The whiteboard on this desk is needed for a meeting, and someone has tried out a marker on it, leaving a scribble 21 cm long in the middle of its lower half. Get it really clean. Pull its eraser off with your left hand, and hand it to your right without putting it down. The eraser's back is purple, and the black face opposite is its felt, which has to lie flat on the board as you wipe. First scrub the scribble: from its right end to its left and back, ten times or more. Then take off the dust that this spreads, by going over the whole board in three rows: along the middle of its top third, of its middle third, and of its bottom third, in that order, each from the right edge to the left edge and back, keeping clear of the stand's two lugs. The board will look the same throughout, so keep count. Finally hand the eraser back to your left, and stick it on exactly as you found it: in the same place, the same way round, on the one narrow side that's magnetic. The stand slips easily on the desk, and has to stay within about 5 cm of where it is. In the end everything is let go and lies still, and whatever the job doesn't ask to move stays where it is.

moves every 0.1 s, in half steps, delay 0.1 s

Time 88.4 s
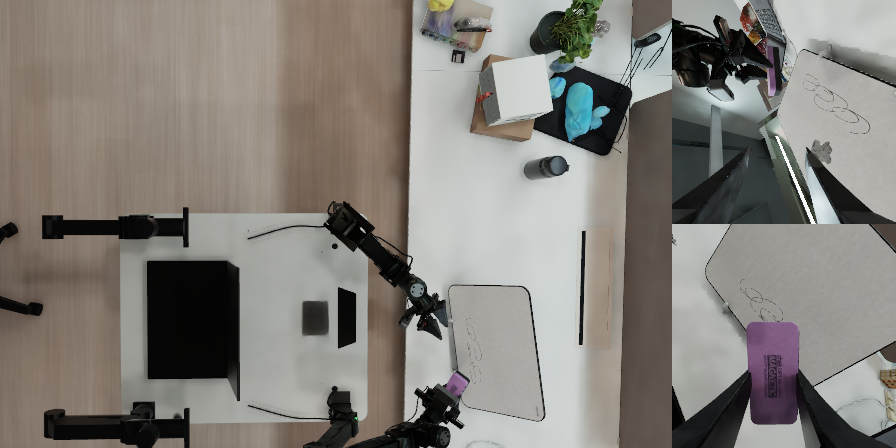C592 R587963106564560549575465444048 L580952149556513418543580542060

R484482540518514514490 L506500458498514500500
R492488520510512510490 L502498476498510498500
R494490516508510508490 L502496480498508498500
R494490518508510506490 L506496478498508500500
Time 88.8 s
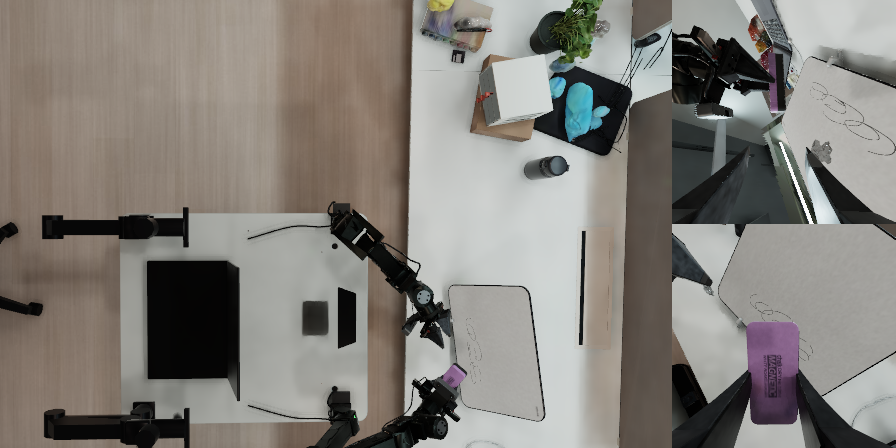C592 R584961112562560551574476438048 L582953143550512414546580538060

R494490520510508506490 L506498480500508500500
R498490514508508506490 L504498484500506500500
R498490512506508504490 L502500486500506500500
R498492510504508504490 L502502486
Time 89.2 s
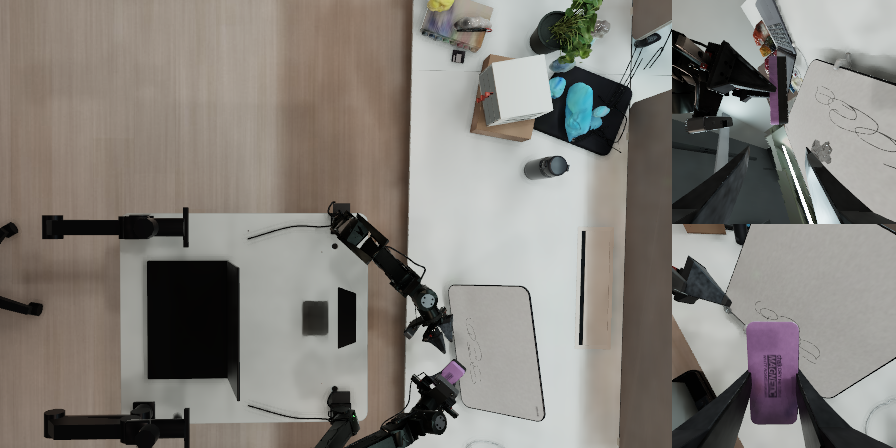C592 R583960117561560552573482434048 L583953139546512412547580536060

R498494510504506504490 L502500486500504500500
R500492510506506502490 L504498488500504500500
R500494508504506502490 L502498490
R502494502 L500500494
